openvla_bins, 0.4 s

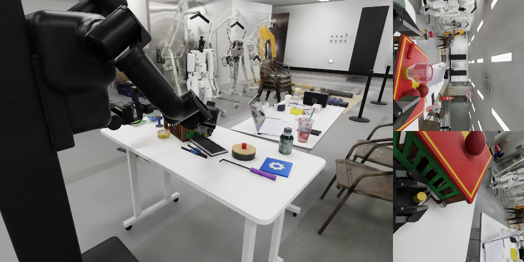R 48 10 1344, 4 31 95, 96 27 -13, 38. L -206 -166 1364, 71 -36 61, 70 28 -66, 107. Camera 542, 0 -93 -36

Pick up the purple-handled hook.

128 127 125 128 128 128 92 128 128 128 128 128 128 255
